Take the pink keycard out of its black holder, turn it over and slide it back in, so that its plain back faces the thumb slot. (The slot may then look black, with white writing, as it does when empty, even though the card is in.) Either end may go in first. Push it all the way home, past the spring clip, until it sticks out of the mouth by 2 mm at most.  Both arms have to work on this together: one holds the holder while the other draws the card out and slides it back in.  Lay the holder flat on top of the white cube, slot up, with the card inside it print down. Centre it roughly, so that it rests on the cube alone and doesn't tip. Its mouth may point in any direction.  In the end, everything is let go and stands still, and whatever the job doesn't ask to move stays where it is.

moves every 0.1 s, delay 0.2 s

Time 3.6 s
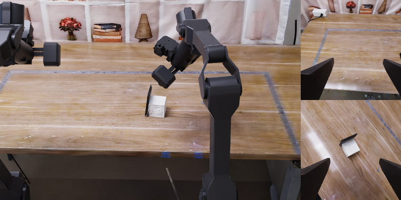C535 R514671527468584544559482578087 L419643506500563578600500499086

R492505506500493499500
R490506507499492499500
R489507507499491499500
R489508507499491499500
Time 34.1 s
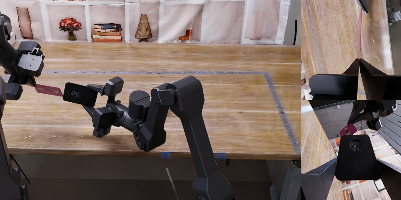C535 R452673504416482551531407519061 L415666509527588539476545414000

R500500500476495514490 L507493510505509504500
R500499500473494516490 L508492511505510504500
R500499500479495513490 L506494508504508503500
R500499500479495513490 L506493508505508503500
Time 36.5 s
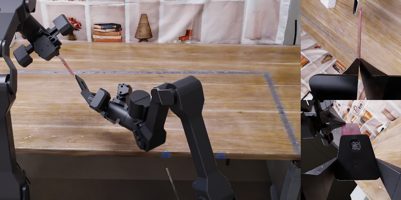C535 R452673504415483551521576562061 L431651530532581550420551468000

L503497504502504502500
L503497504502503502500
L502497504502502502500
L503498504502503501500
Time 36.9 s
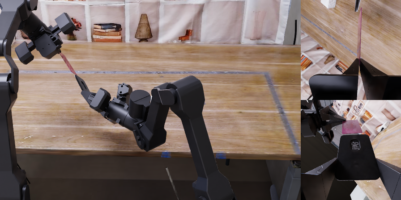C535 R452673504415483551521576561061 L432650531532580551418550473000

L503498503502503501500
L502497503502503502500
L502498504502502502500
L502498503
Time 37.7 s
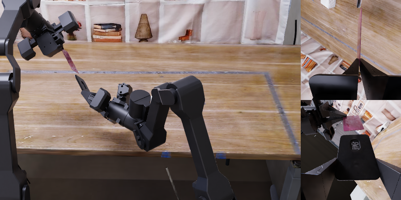C535 R452673504415483551521576561061 L434648533532579552415548479000

L501501498
L501501499
hold
hold
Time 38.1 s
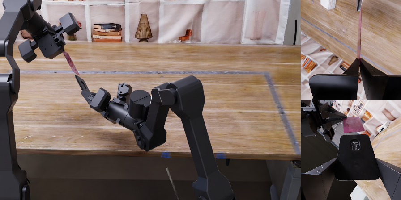C535 R452673504415483551521576561060 L435649532532579552415548479000

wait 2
L500501498
L500502497499500499500
L501503497
L501503497499500499500
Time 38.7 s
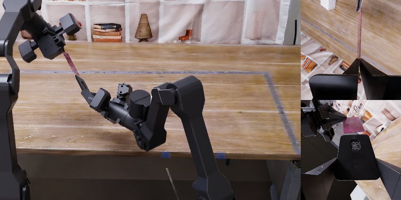C535 R452673504415483551521576561060 L435649532532579552415548479000

L501503497499500499500
L500501498
hold
hold
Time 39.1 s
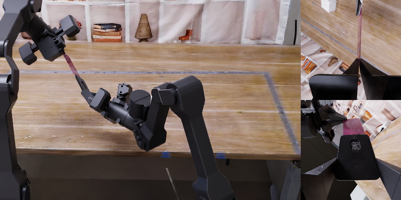C535 R452673504415483551521576561060 L435651530533579551416549478000

hold
hold
L501500500499499499500
hold
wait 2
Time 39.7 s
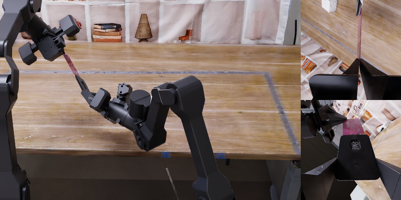C535 R452673504415483551521576561060 L435650530534579551416550478000

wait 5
L500501500500501501500
hold
hold
hold
hold
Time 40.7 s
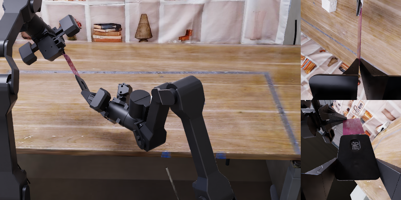C535 R452673504415483551521576561060 L435651530534580550416550478000

hold
R499500502
R498498503
R497498503
R498499502
R498498502
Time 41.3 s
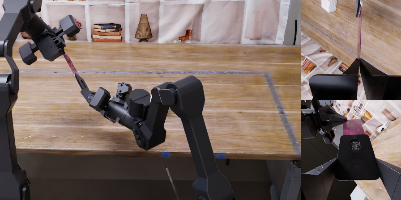C535 R452672505415483551521576562060 L435651530533580550416549478000

R498498502
R497498503
R498498503
hold
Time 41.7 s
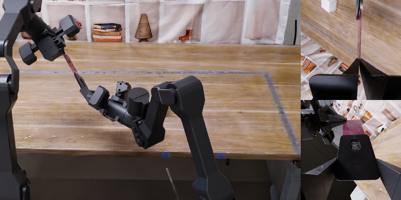C535 R451672506415483551521576562060 L435651530533580550416549478000

hold
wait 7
L502503498498501499500
L505507495496501498500
L507510493495501498500
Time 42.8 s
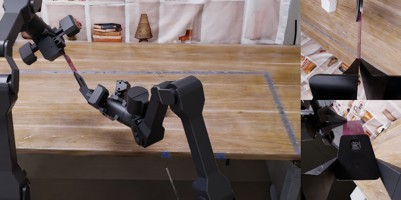C535 R451671506415483551521576562060 L435651530534580550416549478000

L508510492496502499500
L504507494497501499500
L505506494
L507507492498501499500
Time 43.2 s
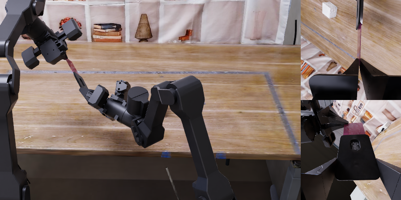C535 R451671506415483550521576561060 L437654528536582545416550477000

L507507492
L507507491
L507507490
L506505492
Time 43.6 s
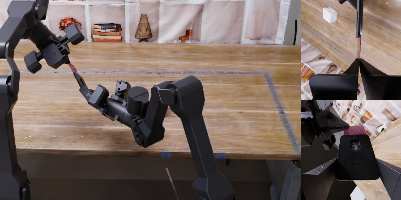C535 R451671506415483550521576562060 L440656525537582543416550477000

L505505492
L507507490
L506506491
L503503495
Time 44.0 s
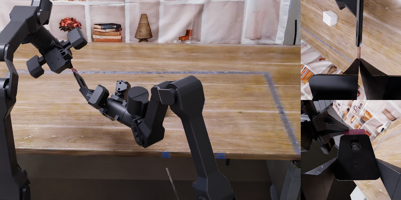C535 R451672506415483550521576561060 L442659522537582544416550477000

L501501498
L501501499500500500514
L501501499500500500509
L501501499499500500507
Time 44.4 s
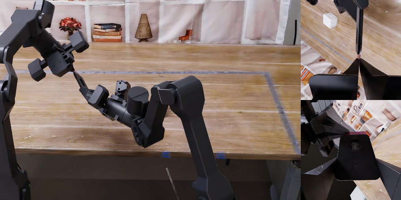C535 R451671506415483550521576562060 L443660520537582544416550477001

L500500500500500500495
L500500500500500500505
hold
hold
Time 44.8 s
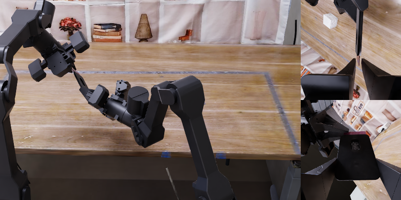C535 R451671506415483550521576562060 L443660520537582543416550477010

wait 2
L497496505
L494494509
L492493511
L493494510
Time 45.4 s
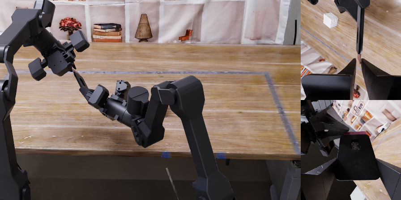C535 R451671506415483550521576562060 L443659521537582543417550477009

L496498508495499502500
L499502506490498504500
L501504505488498506491
L500504505488497507491
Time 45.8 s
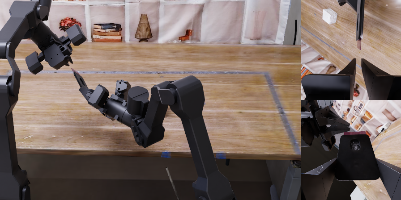C535 R451671506415483550521576562060 L440657525535584540416547474009

L501504500493498504500
L503505495
L504504495
L503503495
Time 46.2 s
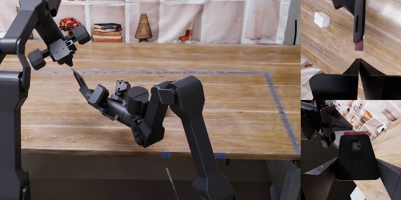C535 R451671506415483550521576562060 L441659525528591530414538466000

L504503495
L503503495
L503503496
L502503497
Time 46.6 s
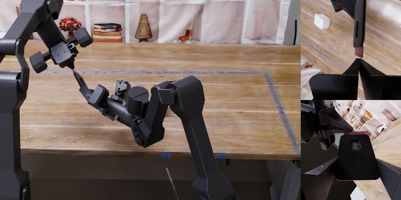C535 R451671506415483550521576562060 L442660523528591530414538466000

L502503496
L503503496
L502502498
L502502498
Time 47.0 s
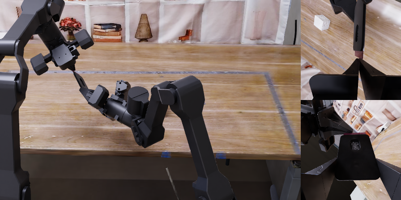C535 R451671506415483550521576562060 L443661522528591530414538466000

L502502497
L503502496
L504502496
L504503496
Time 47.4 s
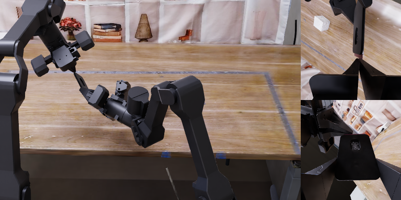C535 R451671506415483550521576562060 L444662521528591530414537466000

L503503496
L503503496
L503502497
L502502498
